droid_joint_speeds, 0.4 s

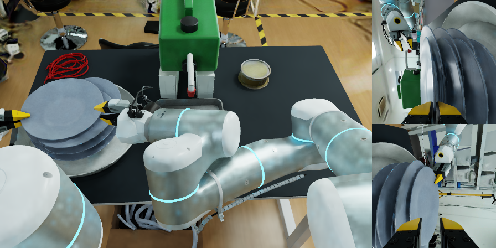R joints -13 34 -89 124 -4 145 -109, 633 254 188, 35 87 -33, 16 30 94, 25. L joints 80 103 34 84 12 13 127, 670 492 127, 38 -90 -21, -6 20 -98, 4. Camera 57 38 845, 63 -2 -78, -2 -100 1

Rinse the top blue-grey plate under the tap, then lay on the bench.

[0.05, 0.00, -0.03, -0.04, 0.00, -0.01, -0.01, 0.83, 0.05, 0.02, -0.01, 0.05, -0.01, 0.00, -0.05, 1.00]
